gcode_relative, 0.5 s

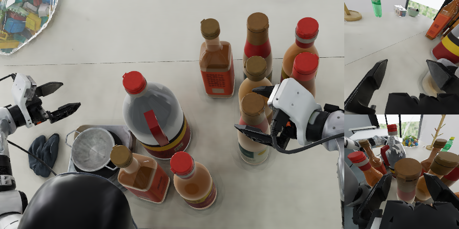R 275 -154 218, 34 89 -31, 93 -36 -1, 65. L 351 262 84, 65 -65 -41, -63 -75 19, 82. Camera 8 -181 840, 37 23 -90, 13 -97 -19

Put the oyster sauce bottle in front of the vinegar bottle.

T1 G91 G1 X-6.3 Y-2.1 Z56.7 A5.5 B-2.5 C0.1 S66.2
